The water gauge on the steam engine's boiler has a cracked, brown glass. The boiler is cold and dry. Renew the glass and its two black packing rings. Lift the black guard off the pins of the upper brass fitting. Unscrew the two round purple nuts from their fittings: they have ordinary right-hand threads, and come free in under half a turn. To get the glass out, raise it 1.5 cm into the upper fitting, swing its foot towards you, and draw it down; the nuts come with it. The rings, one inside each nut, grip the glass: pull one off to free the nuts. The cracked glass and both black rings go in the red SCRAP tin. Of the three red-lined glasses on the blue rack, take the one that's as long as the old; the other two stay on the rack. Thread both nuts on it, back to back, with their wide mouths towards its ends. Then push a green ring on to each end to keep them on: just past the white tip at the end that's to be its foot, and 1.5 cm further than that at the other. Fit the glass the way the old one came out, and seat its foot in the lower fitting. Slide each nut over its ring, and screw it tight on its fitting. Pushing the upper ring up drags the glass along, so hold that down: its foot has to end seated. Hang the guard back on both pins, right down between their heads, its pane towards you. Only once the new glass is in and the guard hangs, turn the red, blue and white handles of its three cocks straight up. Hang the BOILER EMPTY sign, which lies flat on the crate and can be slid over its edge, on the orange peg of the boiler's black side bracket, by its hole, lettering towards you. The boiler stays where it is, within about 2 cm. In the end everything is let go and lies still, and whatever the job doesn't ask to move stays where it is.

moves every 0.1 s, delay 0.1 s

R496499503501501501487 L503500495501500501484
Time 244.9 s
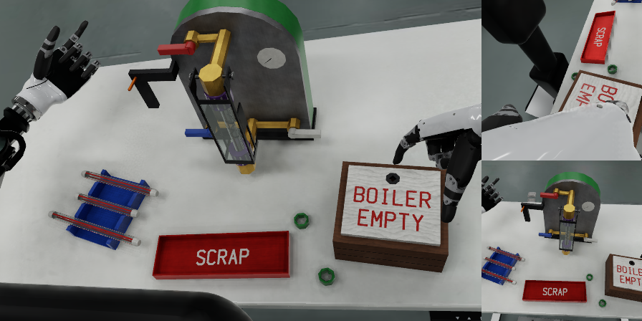C554 R528637326434561457473535590095e568576259 L396619415552430548501557582103e362609312

R491499507502503503487 L507500490502500503484
R489499508502503504500 L507503487501500504495
R489500506501502504500 L506503488501499503500
R488499507501502504500 L506502488502499503500
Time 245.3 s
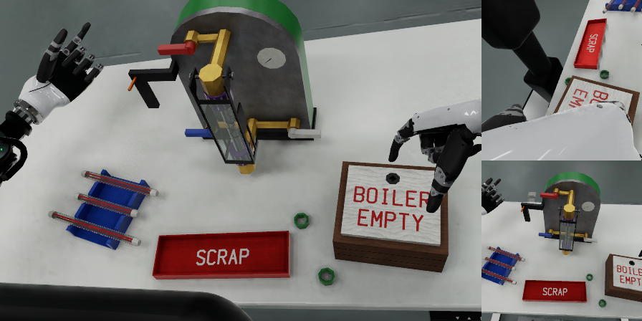C554 R524636329429559461475531592084e568576259 L399619411554430547498555584088e358610308

R488499507501503503500 L507502487502500504500
R488499507502503503500e499497503 L507502487501500504500
R491500505501502503500e499495503 L504502491
R492496508502502502488 L504501491501500502493
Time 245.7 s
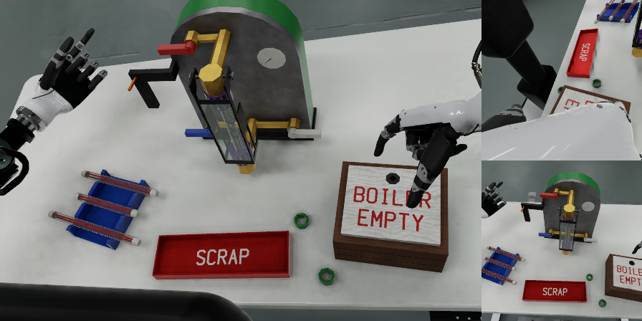C554 R520637332425556465478529593084e568577260 L402619406558432545496553585088e353610305

R491496509503503503488 L506500489502500503493
R488498507502502504500 L507500487502500503500
R488499507501502504500 L506501487502499504500
R488499508502503504500 L506501487502499504500
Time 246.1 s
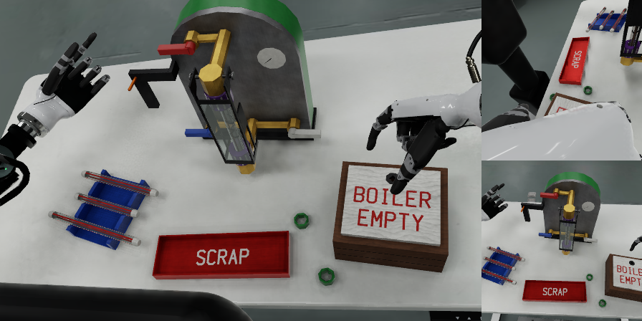C554 R517635336421553470481524595072e568577261 L405618402560433543493549587082e350609302

R488499507502503503500 L506500487501500503500
R488500506501502503500 L506500487501500503500
R490499505501501503500 L504500490
R490499505501502503487 L504500490501500503492
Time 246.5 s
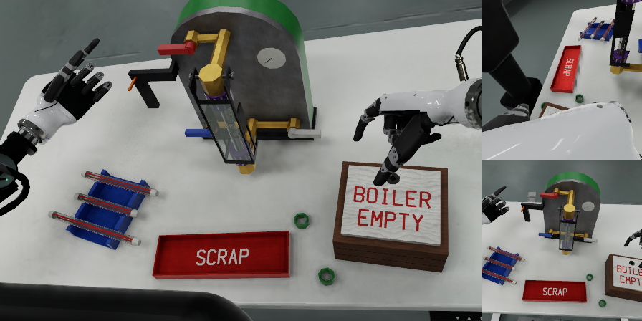C554 R513635339418551475483521596072e568579262 L408618397563435542491547588082e347609300

R489499506502503504487 L506500488502500503492
R488500506502503504500 L506499487502499503500
R488500506501502504500 L506500487501499503500
R487499507501502504500 L506499487502500504500
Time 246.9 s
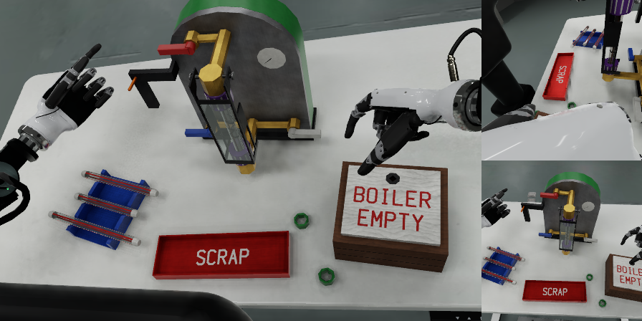C554 R509634342414547480487518598060e567580262 L410617392565436541488544589074e345608298

R487499508502503504500 L506500487502500504500
R487499507502503503500 L506500487502500503500
R490500504501502503500 L505500490
R490499504501501503493 L505500491501500502492
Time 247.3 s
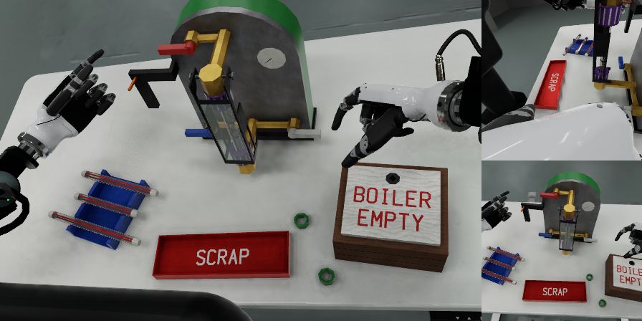C554 R505633345411544485491514599060e567582264 L413617387568438539486541590074e343607296

R489499505501502503493 L506499489501499504492
R487499507502503504500 L507499487501499504500
R487500506502503504500 L507499487502500503500
R487500506501502504500 L507500487502500503500
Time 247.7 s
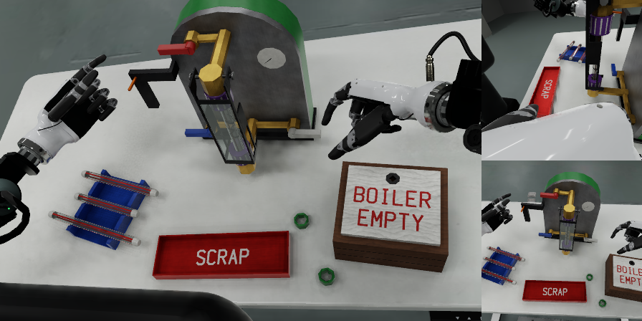C554 R501633348409540490494511599053e566584265 L416616383571440538484538591066e341606294

R486499506501502504500 L506499487502500503500
R487499507501503504500 L507499487502500503500
R489499504501502503500 L505500491e499505493
R489500504501502503500 L505500491501500502494e499506493
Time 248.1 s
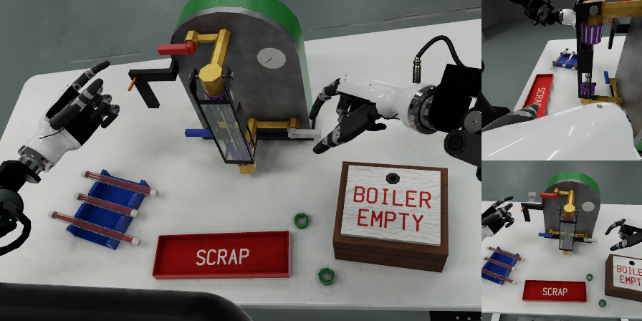C554 R496632351407536494498509600053e566587267 L419615378573442536482535592066e340606293

R488499505502502504500 L507501489501499503494
R486500505502502504500 L509500488501499503500
R486500505501503504500 L508499488501500503500
R486500505501503504500 L508500488502500503500
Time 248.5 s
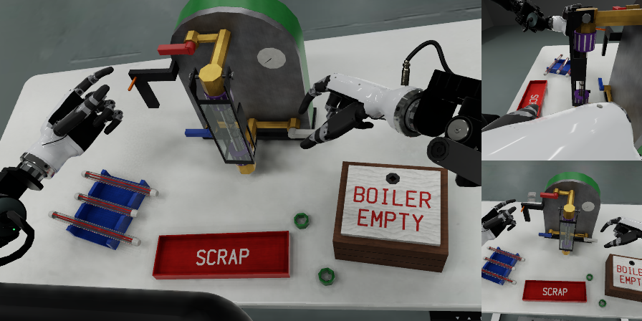C554 R492632354405532500502506600053e565590268 L422615373575445536480532593061e340608291

R486499506502502504500 L508500488502500503500e500506493
R486499506502502504500 L508500487501500503500e500507492
R490500504501502503500 L506501490501500502500
R489501503501502503500 L507501491501500502500
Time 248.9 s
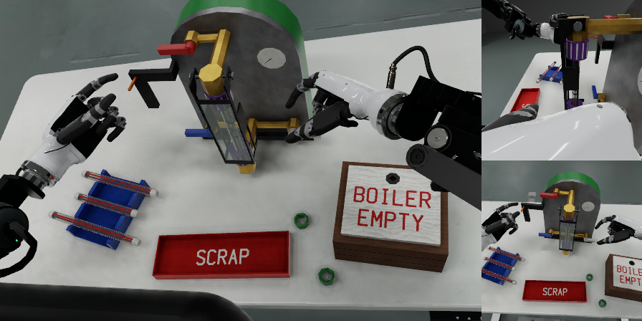C554 R488632356404527504505504600053e563593270 L425615369578447534478528593061e340609289

R487501504501502503500 L509502491501499503500
R485501503501502504500 L511502489502500503500
R485501503502503504500 L511501489502500503500
R485502503502503504500 L511501490501500503500e504510495
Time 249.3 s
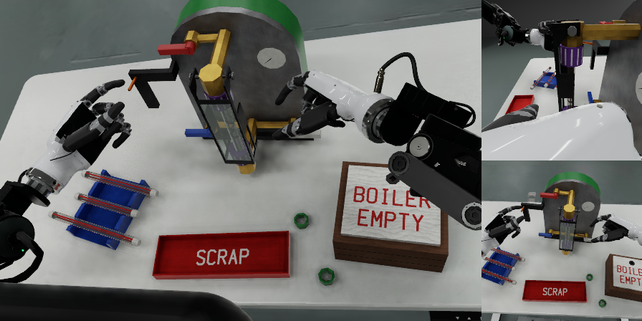C554 R483631359403522509510501599053e561597272 L428615365580450533476525594061e341611288

R484502502501502504500 L511501489502500503500e505511494
R485502503501502504500 L510503489501500502500
R488501502501501503500 L508503492
R494501500 L509504494501500502500
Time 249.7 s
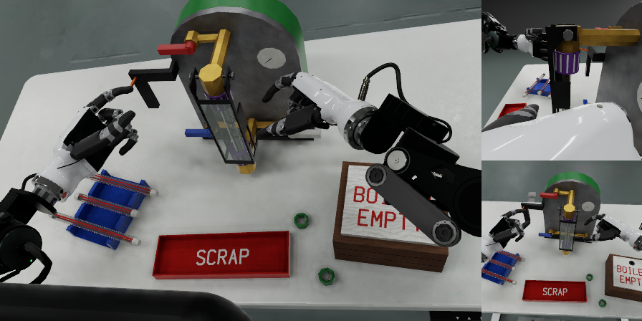C554 R478632360402517513513500599053e559600273 L432616361582452532476522595061e342614288

R498501500 L511506495502499503500
L514505495502500503500
L514505495502500503500
L513506496502500503500e510513498
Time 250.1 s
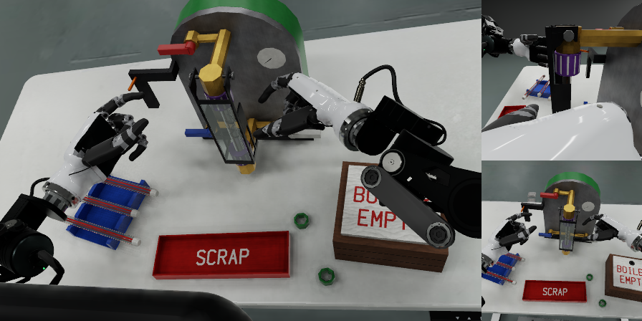C554 R478632360402517513513500599053e559601274 L437618359584456531474517595061e345616288

L513506496501500503500e510514496
L511507496500499502500
L508505497501500502500
L507506499
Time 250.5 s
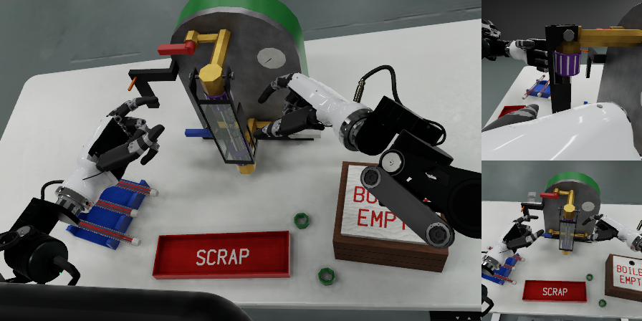C554 R478632360402517513513500599053e559601274 L441620357586458530473514595061e348620288

L507506502501500502500
L508506502501499502500
L507505502501499502500e509511495
L507505501501500502500e508512493
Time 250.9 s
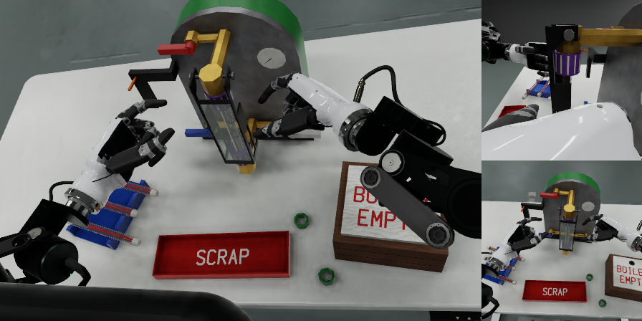C554 R478632360402517513513500599053e559601274 L444622358587460530472511595060e350622289

L505507501
L504506501500500501500
L504504501
L504503501501500501500
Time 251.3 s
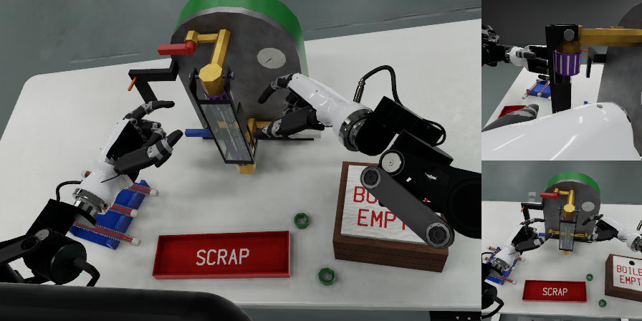C554 R478632360402517513513500599053e559601274 L446624358587461530472511595060e353625287

L504503501e507509492
L503503501e507510490
L502505501499500501500
L502504501
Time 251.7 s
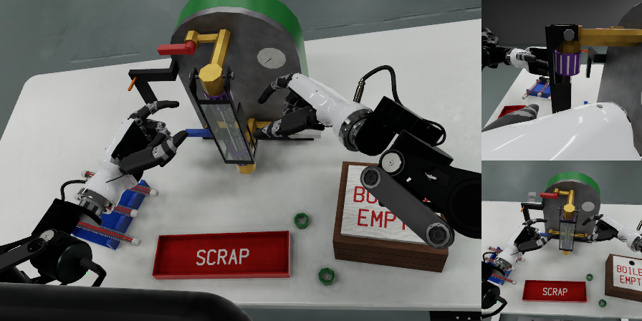C554 R478632360402517513513500599053e559601274 L447625358588462529472509596060e355628285

L503502501e506507494
L503503500501499501500e508509492
L502504500
L502504501
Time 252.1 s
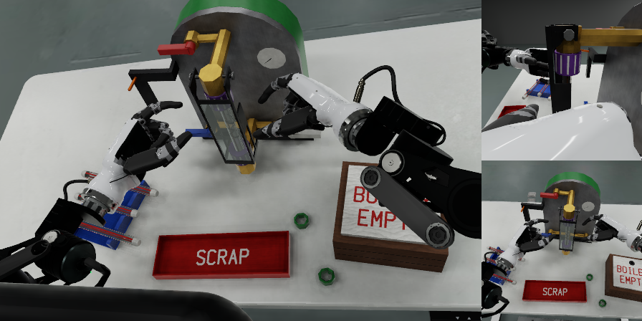C554 R478632360402517513513500599053e559601274 L449626359588463529472508596060e357629284

L503503502500500501500
L503503501
L503503501e508508491
L502502501e508509489
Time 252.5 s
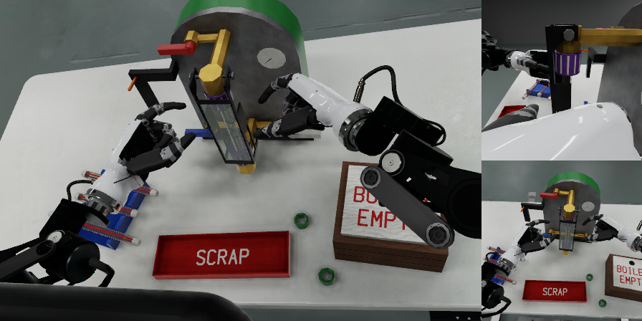C554 R478632360402517513513500599053e559601274 L450627359589464528472506596060e358630284

L500503500
hold
hold
hold
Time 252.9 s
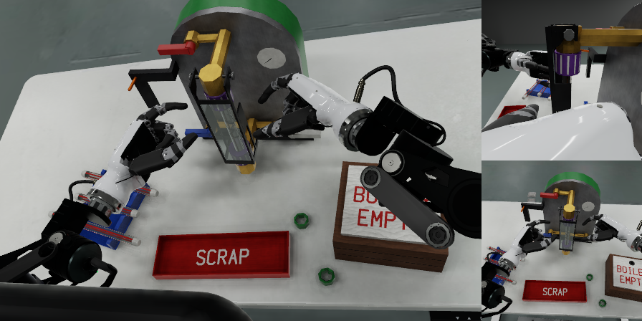C554 R478632360402517513513500599053e559601274 L450627359589464529472507596060e360632282

hold
R497501500
R495501500
R493501500
R493500501
R493499501
